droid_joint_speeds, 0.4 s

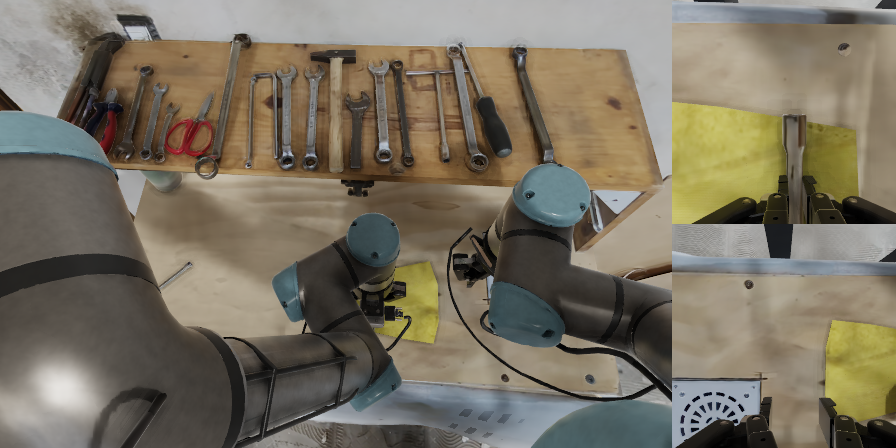R joints 77 -78 134 -147 -90 -14, 432 -270 154, 1 0 -100, -2 100 0, 42. L joints 34 -48 113 -155 -90 -57, 421 -75 26, 0 0 -100, -2 100 0, 14. Camera 171 -71 893, 43 8 -90, 9 -100 -5

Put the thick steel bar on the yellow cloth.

[0.00, 0.00, 0.00, 0.00, 0.00, 0.00, 0.52, 0.00, 0.00, -0.01, 0.01, -0.01, 0.00, 0.70]
